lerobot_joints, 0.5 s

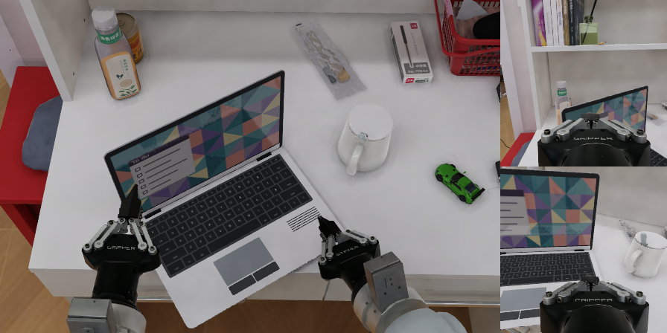R joints -84 69 11 121 12 -36 7, 463 -110 93, 84 25 -48, 32 -95 6, 0. L joints 97 -72 -17 -136 -12 25 -20, 452 151 243, 98 -10 -18, -10 -99 -1, 0. Camera 55 26 960, 51 -3 -86, -6 -100 0
{"right_j1.pos": -84.1, "right_j2.pos": 69.2, "right_j3.pos": 10.9, "right_j4.pos": 120.6, "right_j5.pos": 11.9, "right_j6.pos": -36.2, "right_j7.pos": 7.0, "right_grip.pos": 0, "left_j1.pos": 96.5, "left_j2.pos": -71.9, "left_j3.pos": -16.8, "left_j4.pos": -136.2, "left_j5.pos": -12.0, "left_j6.pos": 24.7, "left_j7.pos": -20.3, "left_grip.pos": 0}

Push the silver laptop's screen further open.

{"right_j1.pos": -77.5, "right_j2.pos": 66.6, "right_j3.pos": 7.8, "right_j4.pos": 113.3, "right_j5.pos": 16.7, "right_j6.pos": -40.3, "right_j7.pos": 4.0, "right_grip.pos": 0, "left_j1.pos": 90.1, "left_j2.pos": -72.2, "left_j3.pos": -11.7, "left_j4.pos": -132.1, "left_j5.pos": -13.7, "left_j6.pos": 27.9, "left_j7.pos": -24.1, "left_grip.pos": 0}
